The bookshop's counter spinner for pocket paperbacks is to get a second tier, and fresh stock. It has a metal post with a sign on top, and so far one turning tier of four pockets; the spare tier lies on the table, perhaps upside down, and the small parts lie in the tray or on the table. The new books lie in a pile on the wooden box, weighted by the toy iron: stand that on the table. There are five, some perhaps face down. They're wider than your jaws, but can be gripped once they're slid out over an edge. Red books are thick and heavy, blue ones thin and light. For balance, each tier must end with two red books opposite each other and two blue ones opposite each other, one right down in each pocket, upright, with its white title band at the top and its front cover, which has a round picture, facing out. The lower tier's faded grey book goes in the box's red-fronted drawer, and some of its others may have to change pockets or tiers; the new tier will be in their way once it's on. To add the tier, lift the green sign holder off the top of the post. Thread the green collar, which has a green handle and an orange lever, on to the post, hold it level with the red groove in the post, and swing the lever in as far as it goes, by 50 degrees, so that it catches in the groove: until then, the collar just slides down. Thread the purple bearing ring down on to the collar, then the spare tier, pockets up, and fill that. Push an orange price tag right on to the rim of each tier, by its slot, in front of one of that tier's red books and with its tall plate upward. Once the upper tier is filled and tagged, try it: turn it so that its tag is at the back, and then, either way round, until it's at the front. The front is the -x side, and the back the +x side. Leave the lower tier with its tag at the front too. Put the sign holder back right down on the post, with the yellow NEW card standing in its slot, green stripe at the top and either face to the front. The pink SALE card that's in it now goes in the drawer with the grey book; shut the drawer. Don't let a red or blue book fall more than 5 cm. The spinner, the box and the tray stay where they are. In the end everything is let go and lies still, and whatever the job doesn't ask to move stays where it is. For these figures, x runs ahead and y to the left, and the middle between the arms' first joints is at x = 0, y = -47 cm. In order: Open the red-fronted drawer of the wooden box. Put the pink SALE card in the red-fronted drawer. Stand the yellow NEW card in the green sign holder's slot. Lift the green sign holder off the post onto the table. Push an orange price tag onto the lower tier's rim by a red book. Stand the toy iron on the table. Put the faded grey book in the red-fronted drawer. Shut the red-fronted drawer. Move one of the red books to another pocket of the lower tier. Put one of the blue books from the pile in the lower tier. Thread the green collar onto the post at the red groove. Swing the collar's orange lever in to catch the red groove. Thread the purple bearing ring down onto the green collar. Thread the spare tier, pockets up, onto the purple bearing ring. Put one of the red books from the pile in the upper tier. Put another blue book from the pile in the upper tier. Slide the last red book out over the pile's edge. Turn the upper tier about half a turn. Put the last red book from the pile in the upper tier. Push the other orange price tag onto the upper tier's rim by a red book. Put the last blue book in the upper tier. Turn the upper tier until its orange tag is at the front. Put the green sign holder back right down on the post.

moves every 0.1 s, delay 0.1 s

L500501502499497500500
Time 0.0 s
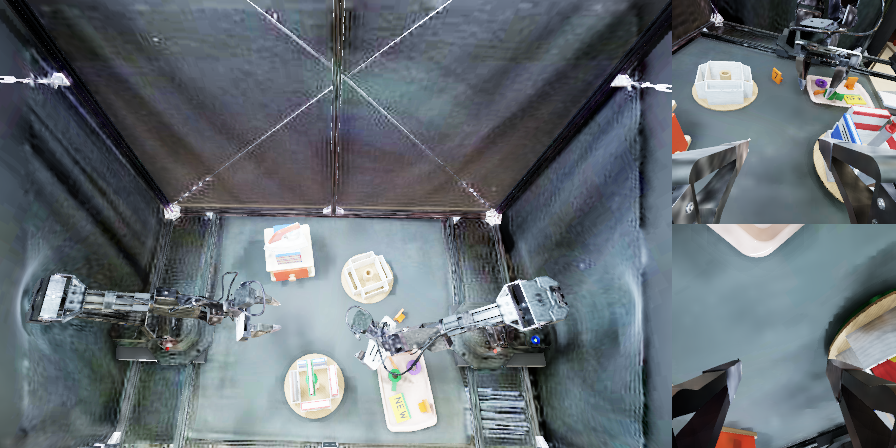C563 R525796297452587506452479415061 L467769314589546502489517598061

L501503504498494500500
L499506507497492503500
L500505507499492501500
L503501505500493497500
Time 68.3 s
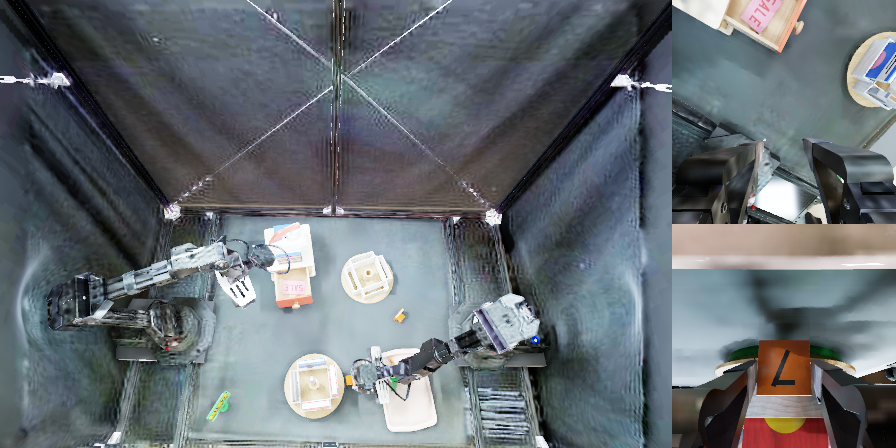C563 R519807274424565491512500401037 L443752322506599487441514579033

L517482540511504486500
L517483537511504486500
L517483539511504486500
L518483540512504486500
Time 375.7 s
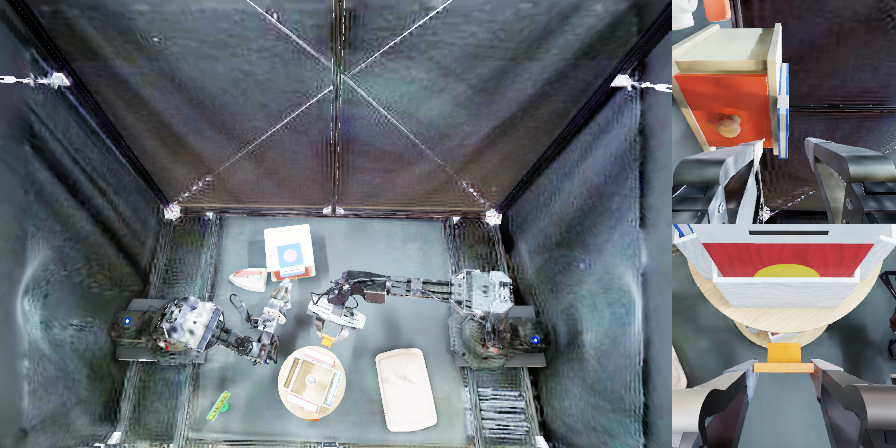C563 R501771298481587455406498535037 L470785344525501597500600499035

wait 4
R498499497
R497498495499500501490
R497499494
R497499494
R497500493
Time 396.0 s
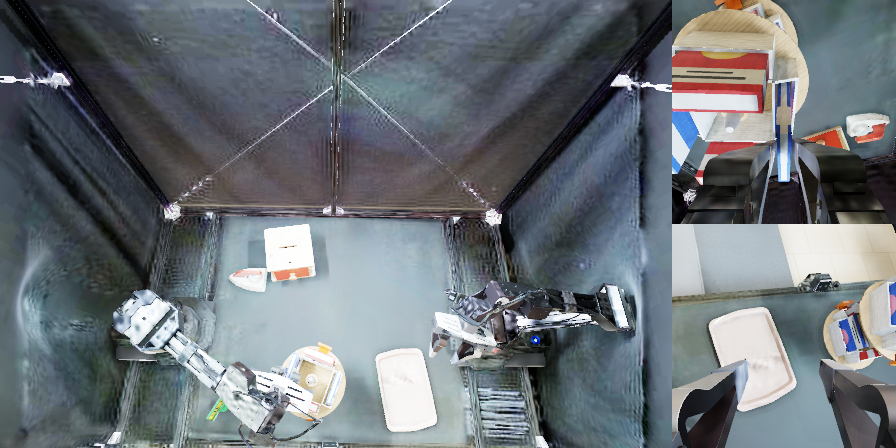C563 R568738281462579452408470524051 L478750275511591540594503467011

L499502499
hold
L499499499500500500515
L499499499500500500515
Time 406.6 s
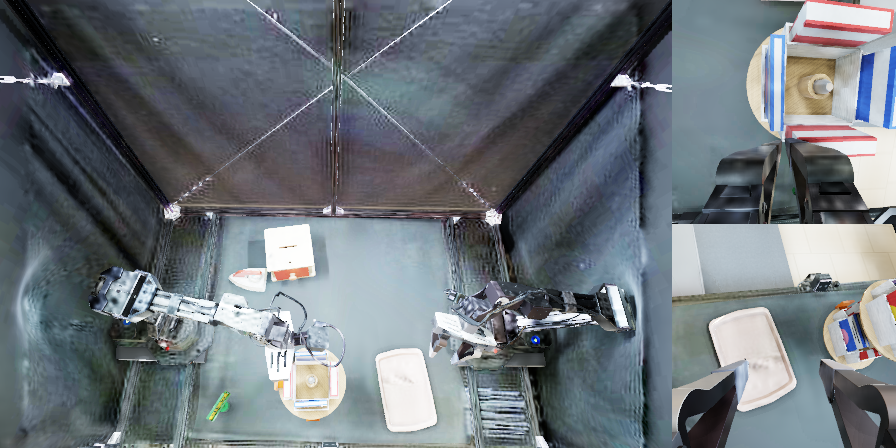C563 R568738281462579452408470524051 L477750282516598485491516598000

L493505487498481503500
L494505486498481503500
L496505486498481503500
L498504485498482503500
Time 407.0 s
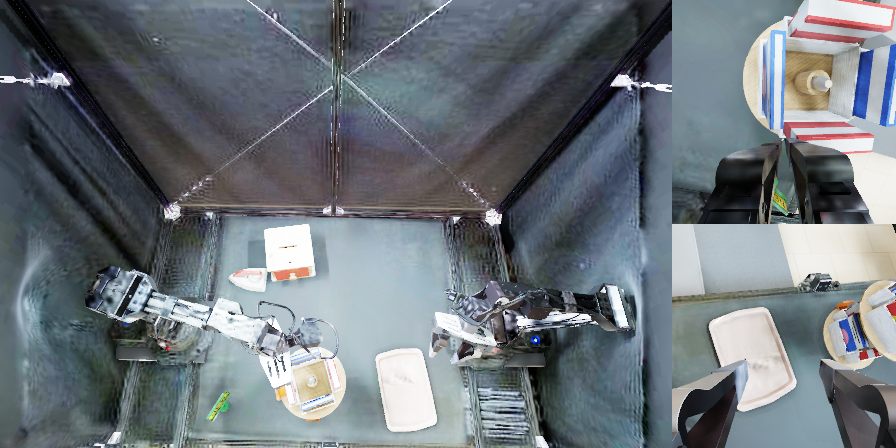C563 R568738281462579452408470524051 L474749278516598485465520591000

L499505485498482503500
L500504485498481503500
L501505485498481503500
L502505485498481503500
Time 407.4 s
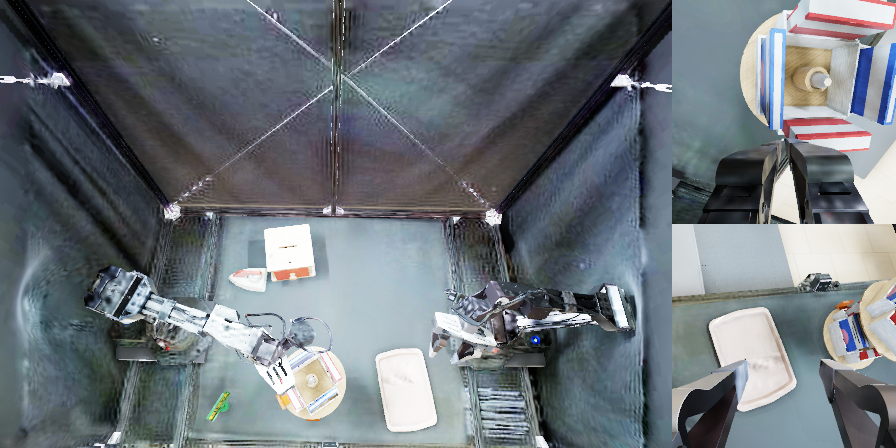C563 R568738281462579452408470524051 L472749273516597485441522578000

L504505484498481503500
L505505483498481503500
L506505483498482504500
L507504483498482503500
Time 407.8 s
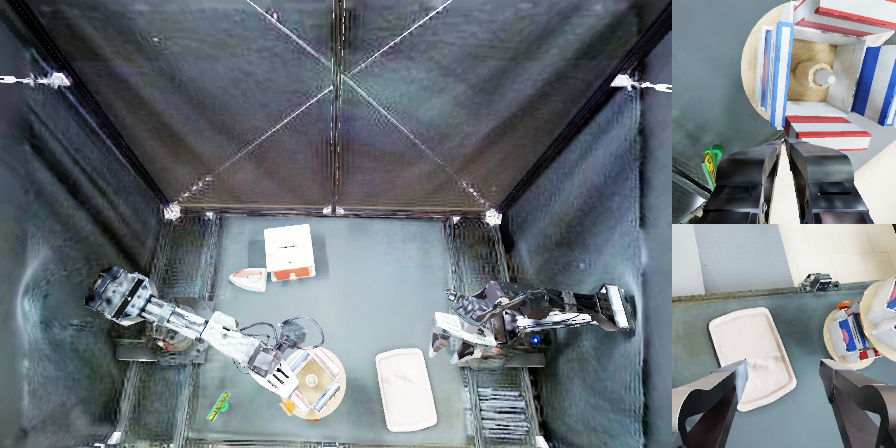C563 R568738281462579452408470524051 L472749268516597484422523558000

L508505484498481503500
L509505484499481503500
L511505485499481503500
L511505487499483503500
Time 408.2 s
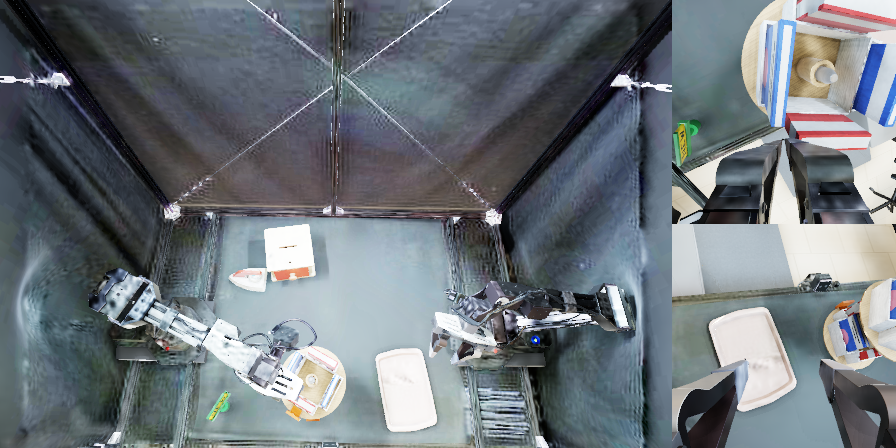C563 R568738281462579452408470524051 L473749263517597484408521534000

L509505490500489502500
L508506492500491502500
L508506492500490503500
L508505493500491502500
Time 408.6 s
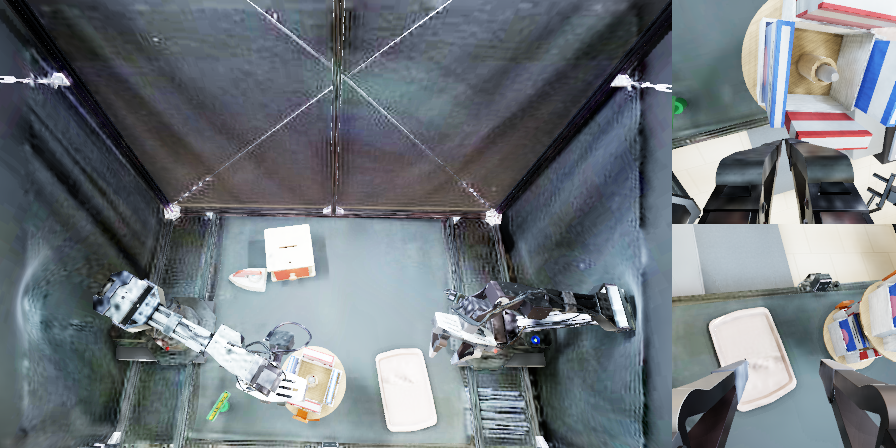C563 R568738281462579452408470524051 L475749260517597484403519516000

L508505493500493502500
L508505493500493502500
L507506494501492502500
L507506496501492502500
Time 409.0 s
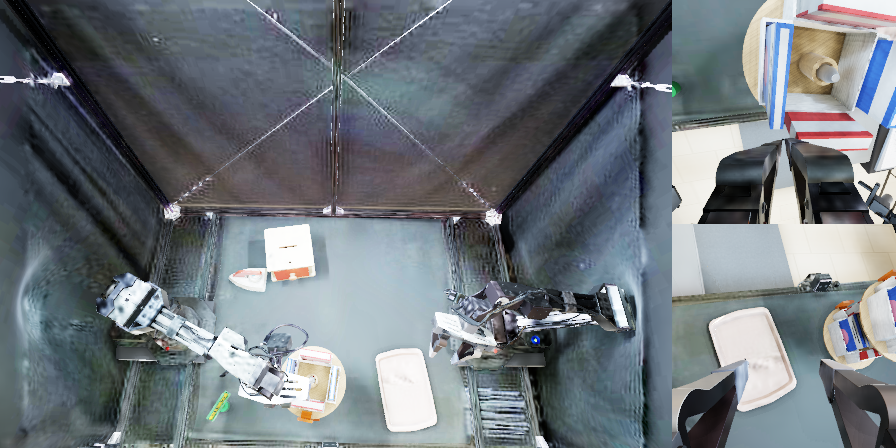C563 R568738281462579452408470524051 L477749258516597484402517504000

L506507497502496502500
L505506498
L504506498
L504506498
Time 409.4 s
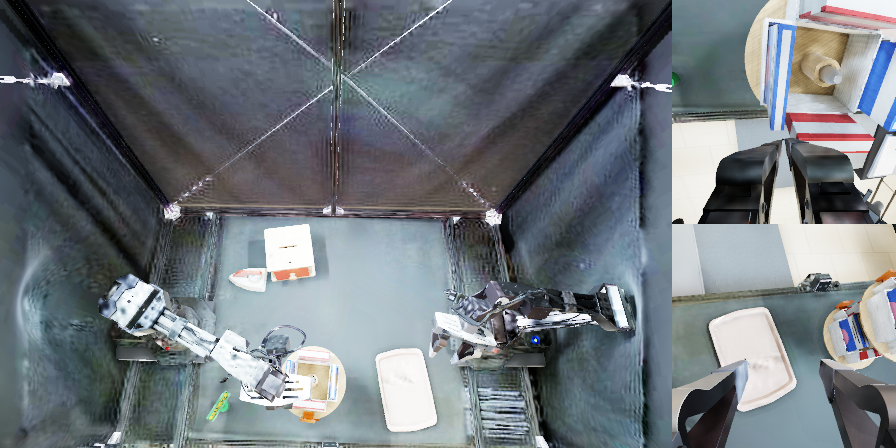C563 R568738281462579452408470524051 L477749258516598485401516498000

L504506498
L503505499
L502502499
hold
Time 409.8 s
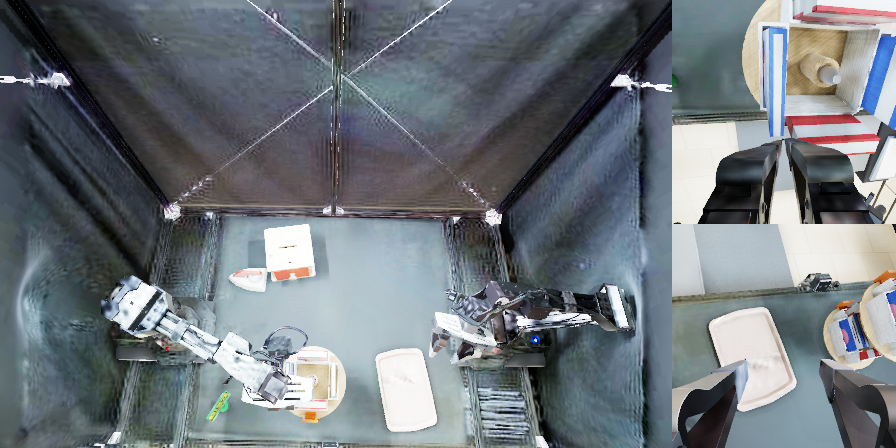C563 R568738281462579452408470524051 L478750257515598486401515499000

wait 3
L498498499
L496496499
L495488498
L494480499
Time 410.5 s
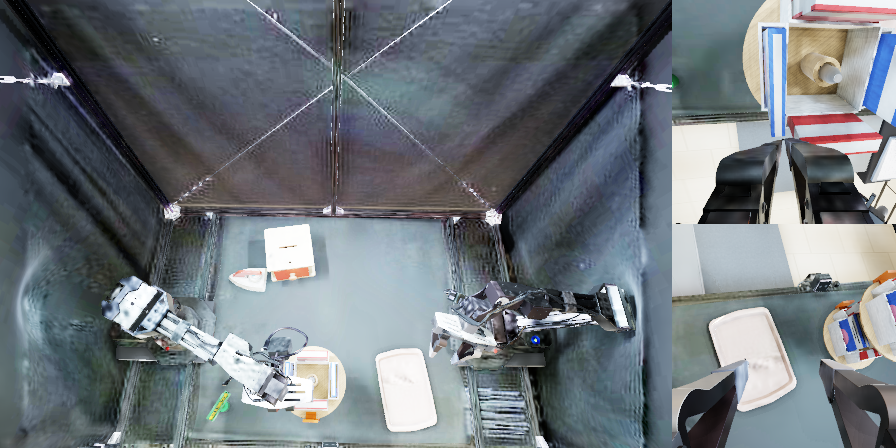C563 R568738281462579452408470524051 L478750257515598487401515499000

L491469499502502499500
L487463499505503498500
L475472496509505498534
L465484493512506498534
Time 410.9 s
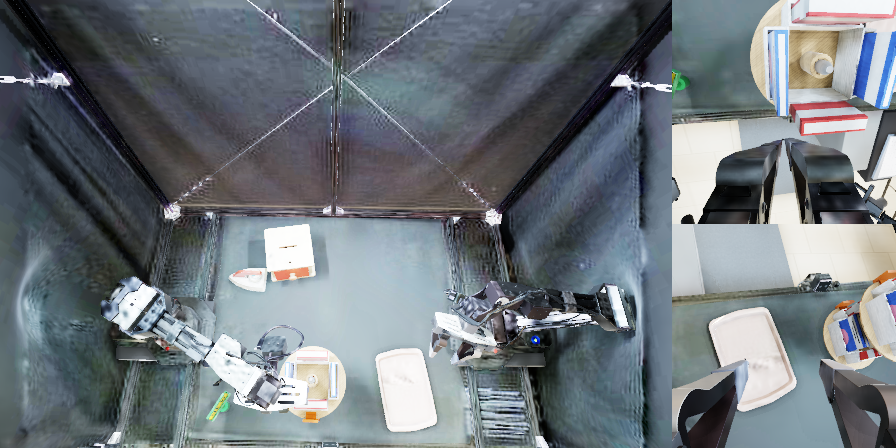C563 R568738281462579452408470524051 L475741257515598491401515503005

L462490494512506498524
L461500495513506498505
L461512497514506498500
L462517498514506499500
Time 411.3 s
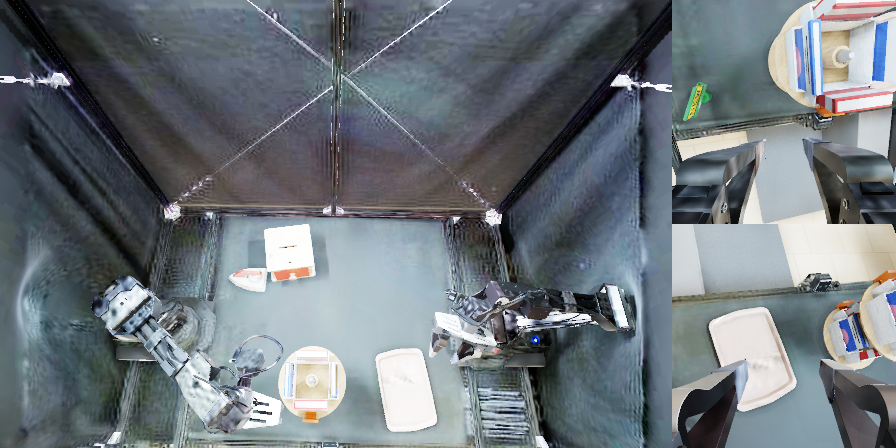C563 R568738281462579452408470524051 L462739253517598504402517512033

L463521498514506499500
L464524499514506499500
L465525499514506499500
L466527500514507499500
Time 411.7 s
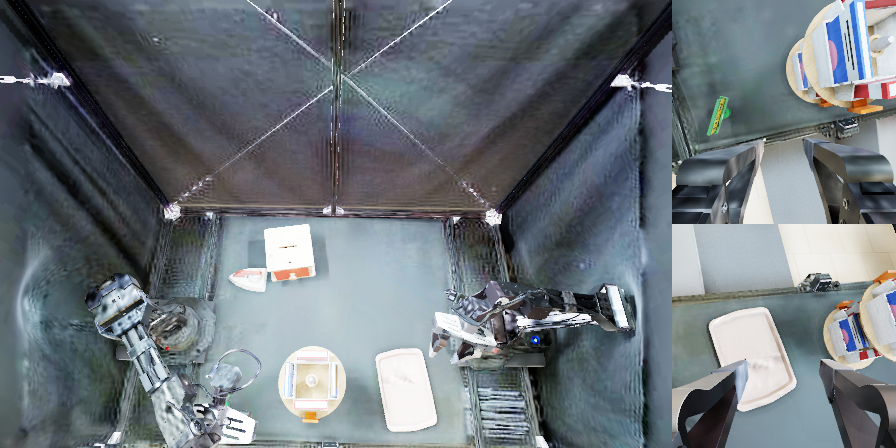C563 R568738281462579452408470524051 L451745251519597516404516521033

L467528501515507499500
L467529501515506499500
L479519503510504499500
L481522504511504499500
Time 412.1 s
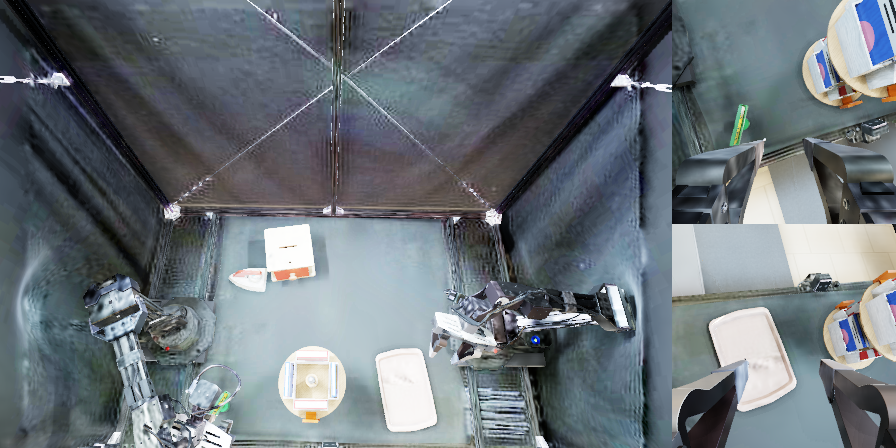C563 R568738281462579452408470524051 L438754249524592530406514532033

L480528505513504499500
L474534503515506499500
L481524502511505500500
L484526504511504500500
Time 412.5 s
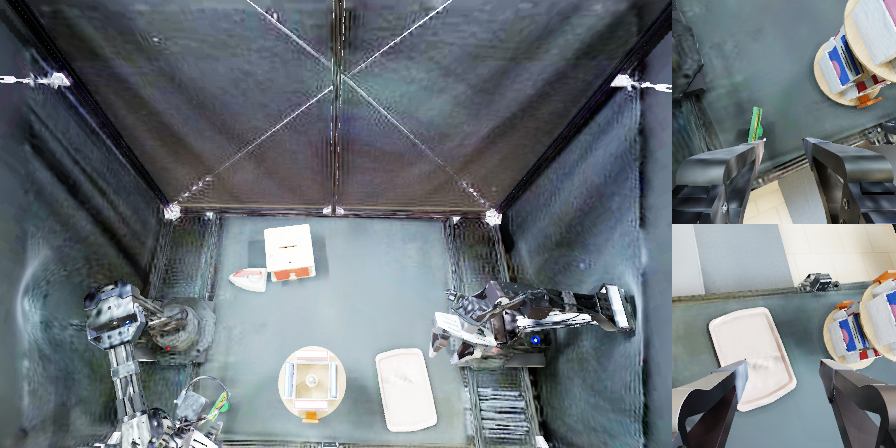C563 R568738281462579452408470524051 L432762249527588539408511538033

L484532507513504499500
L481535507514505499500
L485526505511505499500
L491523508510504499500
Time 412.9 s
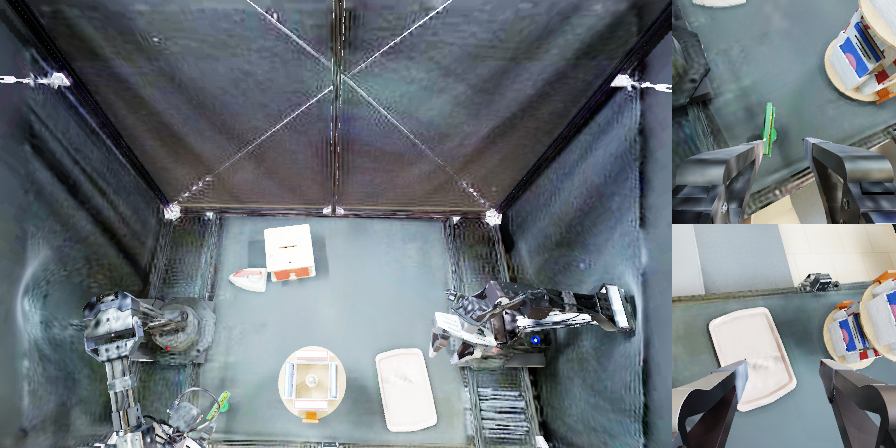C563 R568738281462579452408470524051 L425772249530582548411506545033

L496521510509503499500
L497521510509503500500
L498518509508502500500
L498515509507502499500
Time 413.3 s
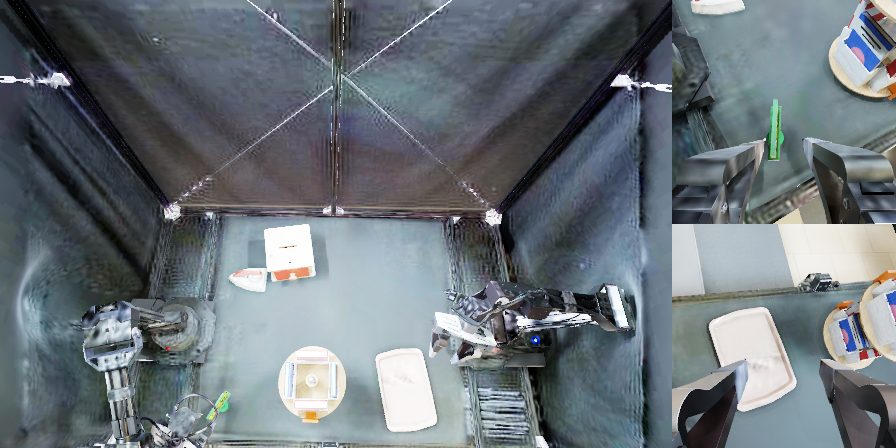C563 R568738281462579452408470524051 L423778250533578554413503548033

L498513509506501499500
L498511508505502499500
L498511508505501500500
L499511508505501500500
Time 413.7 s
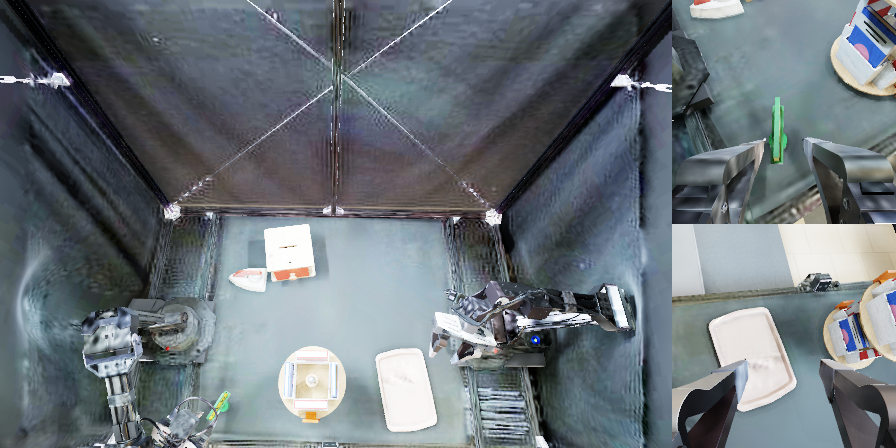C563 R568738281462579452408470524051 L423782250534575556414502550033

L499510509505501500500
L499507508505501500500
L499504507504500500500
L499502507
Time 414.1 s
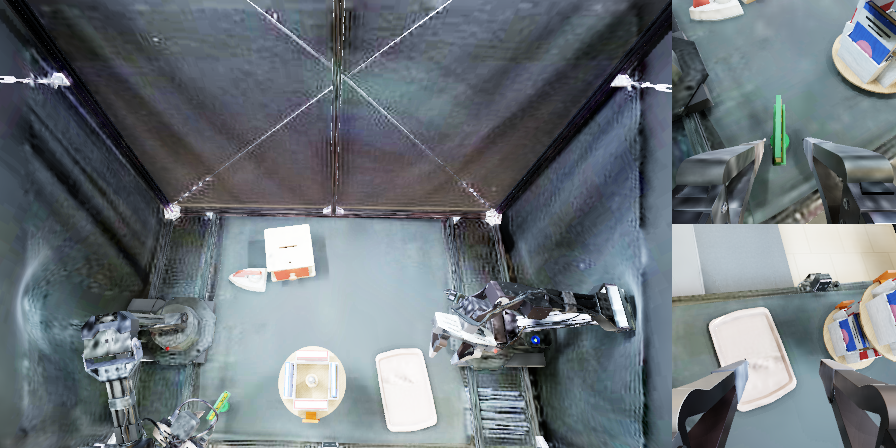C563 R568738281462579452408470524051 L423784251535574558414500551033

L499502507
L499502507
L500501507
L499501506
L500500504
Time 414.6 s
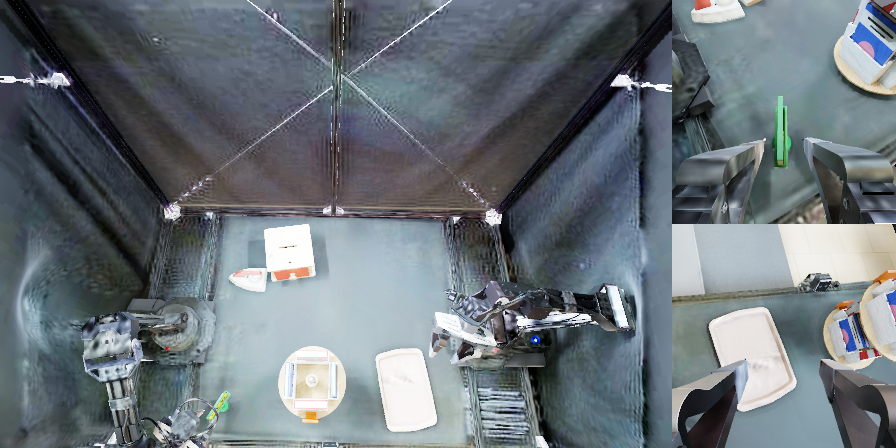C563 R568738281462579452408470524051 L423785252535573559414500551033

L500500502
hold
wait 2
L502508503
L503516506
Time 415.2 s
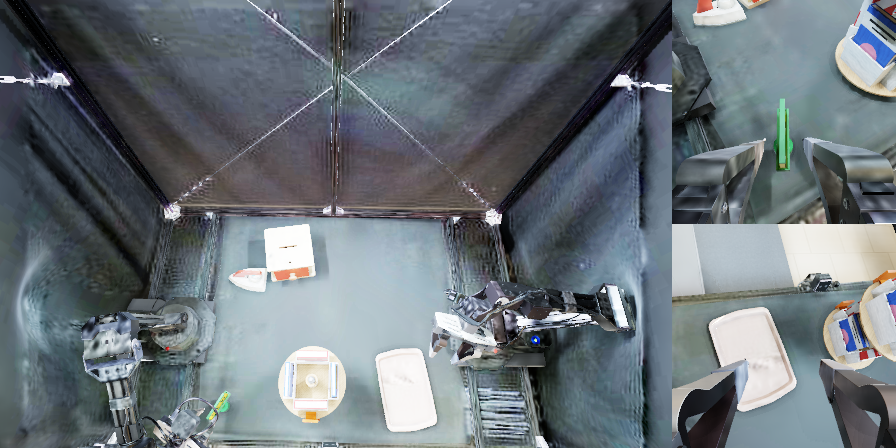C563 R568738281462579452408470524051 L423785253535572560414499551033

L504522508
L505522508
L505517506
L505514506
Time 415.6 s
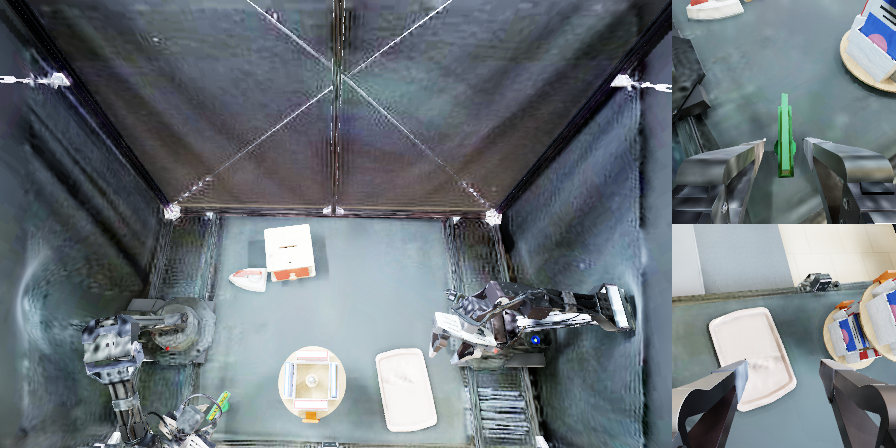C563 R568738281462579452408470524051 L423791255535572560414499552033

L504513505
L504512505
L504511504
L503509503
